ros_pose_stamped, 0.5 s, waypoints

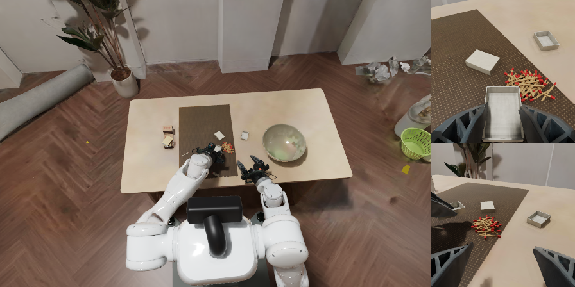R 459 -161 60, 87 37 -32, 39 -92 0, 64. L 518 -16 47, 67 -37 -65, -48 -88 1, 32. Camera -118 -1 1262, 49 -1 -87, -3 -100 -1
right_pose: {position: {x: 0.4588, y: -0.1612, z: 0.0597}, orientation: {x: -0.794, y: -0.162, z: -0.574, w: 0.115}}
right_gripper: {position: 0.0639}
left_pose: {position: {x: 0.5177, y: -0.0156, z: 0.0474}, orientation: {x: 0.880, y: -0.221, z: 0.407, w: 0.106}}
left_gripper: {position: 0.0315}

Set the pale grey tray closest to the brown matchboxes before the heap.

right_pose: {position: {x: 0.4405, y: -0.1490, z: 0.0481}, orientation: {x: -0.800, y: -0.237, z: -0.532, w: 0.148}}
right_gripper: {position: 0.0626}
left_pose: {position: {x: 0.4745, y: -0.0628, z: 0.0396}, orientation: {x: 0.847, y: -0.326, z: 0.392, w: 0.153}}
left_gripper: {position: 0.0285}
